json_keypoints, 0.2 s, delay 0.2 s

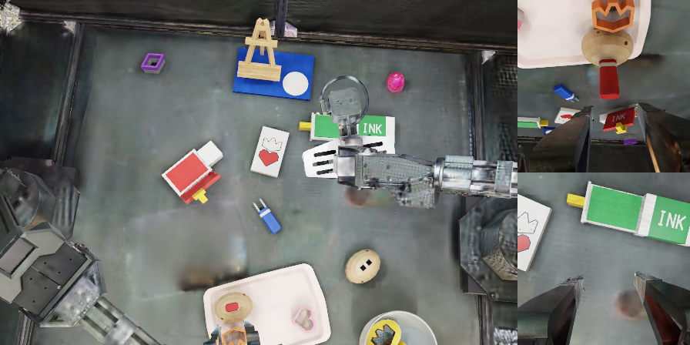R 136 -121 113, 41 5 -91, 22 -97 5, 43. L -186 44 141, 48 10 -87, -26 97 -3, 37. Camera -149 16 1015, 25 1 -97, 7 -100 1
{"right": {"points": [87.4, -127.0, 222.9, 129.3, -90.6, 111.9, 143.5, -152.1, 115.0]}, "left": {"points": [-243.5, 32.0, 246.0, -193.2, 71.8, 140.7, -178.6, 17.1, 142.2]}}

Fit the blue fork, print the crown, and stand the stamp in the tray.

{"right": {"points": [-21.7, -91.3, 164.8, 32.8, -30.0, 71.8, 63.0, -84.5, 74.5]}, "left": {"points": [-247.1, 30.7, 243.9, -196.0, 70.4, 138.9, -182.1, 15.6, 140.2]}}
